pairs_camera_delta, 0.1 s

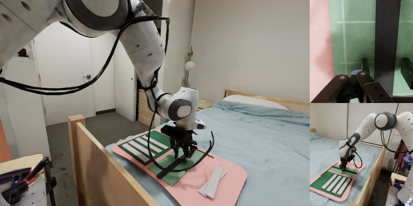R 125 269 660, -6 97 25, -72 -22 66, 45. Camera 458, 7 -96 -26

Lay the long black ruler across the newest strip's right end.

position x=+0 y=+0 z=+0 rotation rx=+0.1 ry=-0.6 rz=-0.1 grip=-4
